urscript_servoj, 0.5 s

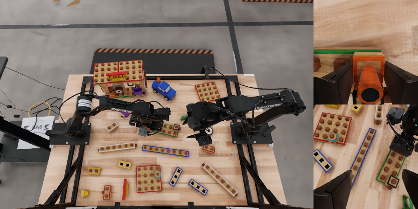R joints 9 76 73 -50 -1 -7, -52 -117 251, -10 59 -80, 97 25 6, 56. L joints 5 121 84 -53 1 109, 34 73 31, 0 -1 -100, 24 97 -1, 31. Camera -296 6 1050, 42 1 -91, 0 -100 -1
servoj([0.1577, 1.3303, 1.2719, -0.8734, -0.0094, -0.1277]) # right
rq_move(75) # right
servoj([0.0814, 2.1061, 1.4609, -0.9165, 0.0134, 1.8962]) # left
rq_move(156) # left

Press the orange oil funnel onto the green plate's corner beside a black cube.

servoj([0.0819, 2.1238, 1.4615, -0.9181, 0.0191, 1.8975]) # left
rq_move(201) # left
